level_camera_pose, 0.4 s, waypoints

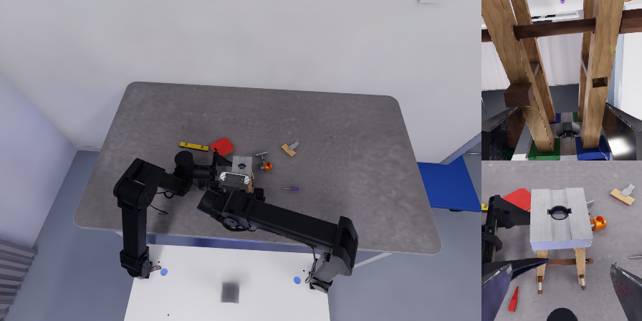R -4 771 354, 11 63 76, 99 0 -15, 86. L -24 852 440, 100 0 -7, 7 -8 99, 64. Camera 973, 0 86 50, 100 0 0
R499693338511563576599500485086 L494713360600500493507492599064

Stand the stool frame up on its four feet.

R499693338511563576599500485088 L494716360600500493507491599024
